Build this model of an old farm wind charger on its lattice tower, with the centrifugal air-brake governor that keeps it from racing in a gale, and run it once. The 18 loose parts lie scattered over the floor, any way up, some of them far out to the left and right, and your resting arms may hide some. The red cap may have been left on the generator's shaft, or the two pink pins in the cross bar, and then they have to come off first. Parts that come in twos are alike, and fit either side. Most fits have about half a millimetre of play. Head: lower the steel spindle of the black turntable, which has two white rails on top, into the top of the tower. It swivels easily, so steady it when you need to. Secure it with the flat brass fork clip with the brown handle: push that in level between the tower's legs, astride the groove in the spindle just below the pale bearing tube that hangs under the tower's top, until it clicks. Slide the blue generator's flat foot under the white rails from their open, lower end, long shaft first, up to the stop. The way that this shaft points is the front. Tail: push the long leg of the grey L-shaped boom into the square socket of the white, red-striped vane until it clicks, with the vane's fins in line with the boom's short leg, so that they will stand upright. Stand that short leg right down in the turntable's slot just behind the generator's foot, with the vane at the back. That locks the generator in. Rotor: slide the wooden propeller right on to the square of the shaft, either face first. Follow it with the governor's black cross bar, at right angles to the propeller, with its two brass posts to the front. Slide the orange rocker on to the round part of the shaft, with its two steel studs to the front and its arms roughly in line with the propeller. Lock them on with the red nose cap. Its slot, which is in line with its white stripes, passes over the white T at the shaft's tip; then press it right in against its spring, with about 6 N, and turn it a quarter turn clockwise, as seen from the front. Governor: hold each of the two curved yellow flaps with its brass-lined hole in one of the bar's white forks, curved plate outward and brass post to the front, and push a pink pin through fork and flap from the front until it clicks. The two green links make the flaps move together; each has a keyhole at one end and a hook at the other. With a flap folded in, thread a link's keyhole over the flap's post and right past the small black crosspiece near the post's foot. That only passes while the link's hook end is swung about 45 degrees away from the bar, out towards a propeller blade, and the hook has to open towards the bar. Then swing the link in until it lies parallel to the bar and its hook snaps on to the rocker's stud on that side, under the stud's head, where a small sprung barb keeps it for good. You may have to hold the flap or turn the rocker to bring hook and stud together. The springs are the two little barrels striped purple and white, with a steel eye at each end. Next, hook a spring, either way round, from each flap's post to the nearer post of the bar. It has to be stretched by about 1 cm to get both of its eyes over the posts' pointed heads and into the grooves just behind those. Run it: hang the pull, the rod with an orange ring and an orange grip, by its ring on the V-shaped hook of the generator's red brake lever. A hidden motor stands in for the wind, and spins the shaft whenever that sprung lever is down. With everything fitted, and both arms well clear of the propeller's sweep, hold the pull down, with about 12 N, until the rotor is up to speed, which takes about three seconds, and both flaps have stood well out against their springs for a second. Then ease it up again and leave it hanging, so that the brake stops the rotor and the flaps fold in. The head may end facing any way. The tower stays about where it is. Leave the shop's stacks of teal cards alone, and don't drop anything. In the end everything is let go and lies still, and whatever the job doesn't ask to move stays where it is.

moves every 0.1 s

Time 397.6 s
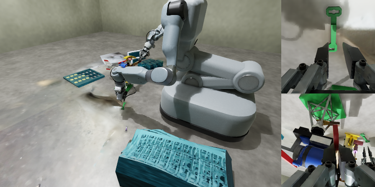C533 R496628591447577464571517432005e610528649 L466678498501596528400499508020e536585426

R504498483499509500496
R502498486499507501496
R500498487500508501496
R500498486500507500496
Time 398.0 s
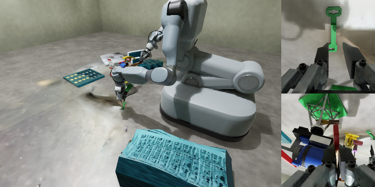C533 R497628587443576470563517424005e611530648 L466678498501596528400499508020e536585426

R500498488499506500496
R499498491499504501496
R499498492500504501496
R499498491500504501496
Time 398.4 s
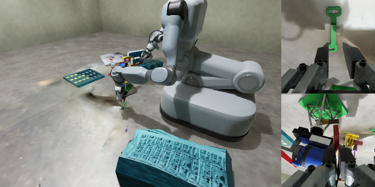C533 R498628583441577475556517419005e610533648 L466678498501596528400499508020e536585426

R499498490500504501496
R498498491499504500496
R498498494
R498498497
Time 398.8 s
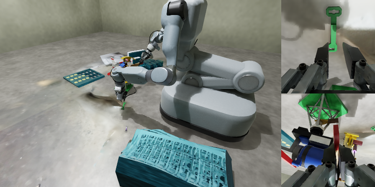C533 R498628581440577478552517417005e609534647 L466678498501596528400499508020e536585426

R498498498
R498498498
R498498498
R498498498
R498498498
R499498498
hold
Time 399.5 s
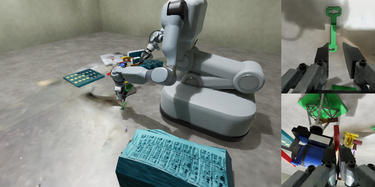C533 R498627581440577477553517417005e609534647 L466678498501596528400499508020e536585426

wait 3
L501510503
L502519505499499501500
L502518506
L501514506
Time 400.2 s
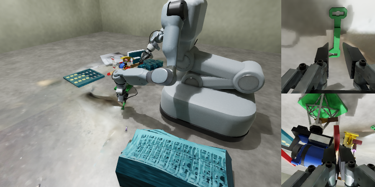C533 R498627581440576477553517417005e609534647 L467684499501596527400499507020e537587429

L497512504
L499511504
L499508503
L499507503
